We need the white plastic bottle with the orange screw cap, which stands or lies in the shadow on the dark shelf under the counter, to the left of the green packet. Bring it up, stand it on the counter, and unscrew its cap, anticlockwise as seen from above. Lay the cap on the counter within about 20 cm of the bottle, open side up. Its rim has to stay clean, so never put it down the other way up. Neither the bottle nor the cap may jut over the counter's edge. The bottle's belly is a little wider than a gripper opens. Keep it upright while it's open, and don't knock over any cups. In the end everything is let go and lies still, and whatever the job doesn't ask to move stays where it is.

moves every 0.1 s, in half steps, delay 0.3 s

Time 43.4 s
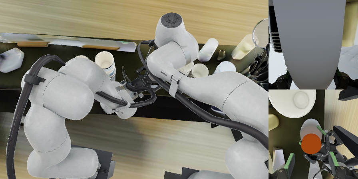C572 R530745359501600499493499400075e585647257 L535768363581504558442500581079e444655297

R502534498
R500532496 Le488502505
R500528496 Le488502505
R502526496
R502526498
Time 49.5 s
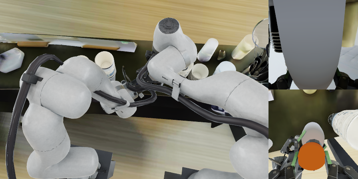C572 R530747361502600504596500473056e588648259 L535768363582505558442500582079e443655298

R499486490492494502490 L498502498
R499486490492494502490 L498502498
R499486490492494502490 L498502498
R499486490492494502490 L498502498
R499486490492494502490 L498502498
R500488492492494502490 L498502498
R500492494494496502490 L498502498
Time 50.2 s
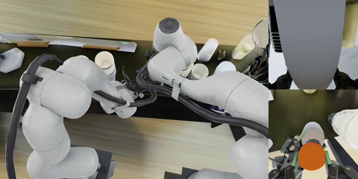C572 R530747360501600504596500473056e588648259 L535768363582505558442500582079e443655298

L498502498
L498502498
L498502498
L498502498
L498502498
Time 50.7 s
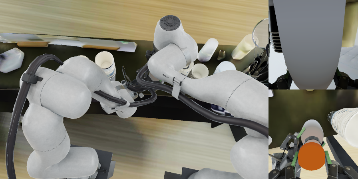C572 R530745359501600501597499475056e588647259 L535768363582505558442500582079e443655298

L498502498
L498502498
L498502498
L498502498500498500514
L498502498500498500512
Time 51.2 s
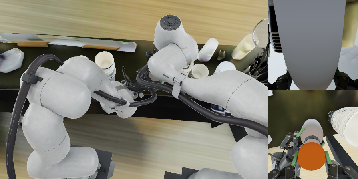C572 R530745359501600501597499475056e588648259 L535768363582505558442500582079e443655298

L498502498500498500512
L498496500500498500506
L500484506
L500482508504498496500
L500480508504498496500
